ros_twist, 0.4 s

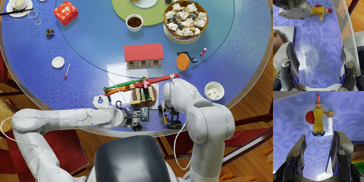R 356 -164 32, -15 8 -98, -2 100 9, 47. L 317 -62 41, 9 -79 -61, -99 -1 -13, 84. Camera 58 -22 1139, 36 1 -93, 1 -100 -1

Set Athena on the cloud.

right_twist: {linear: {x: -0.004, y: 0.003, z: -0.028}, angular: {x: 0.00, y: -0.01, z: 0.00}}
right_gripper: {position: 0.048}
left_twist: {linear: {x: 0.000, y: 0.000, z: 0.000}, angular: {x: 0.00, y: 0.00, z: 0.00}}
left_gripper: {position: 0.085}
